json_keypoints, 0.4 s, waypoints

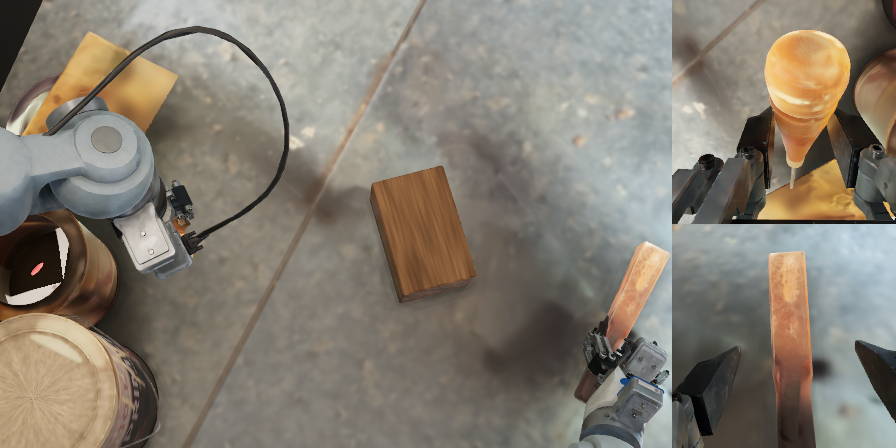R 418 -363 85, 75 -16 -64, -20 -98 0, 76. L 311 278 310, 5 -2 -100, -71 70 -4, 32. Camera 136 3 1329, 24 8 -97, 31 -95 0
{"right": {"points": [327.6, -344.1, 162.6, 427.0, -315.8, 85.1, 408.0, -409.8, 85.5]}, "left": {"points": [306.1, 280.2, 429.7, 293.1, 296.4, 308.7, 329.9, 260.1, 311.0]}}

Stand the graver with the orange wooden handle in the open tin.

{"right": {"points": [327.4, -344.1, 162.4, 426.9, -315.4, 84.9, 407.7, -410.1, 85.4]}, "left": {"points": [276.6, 347.2, 470.4, 263.2, 327.6, 352.4, 281.0, 318.7, 353.5]}}
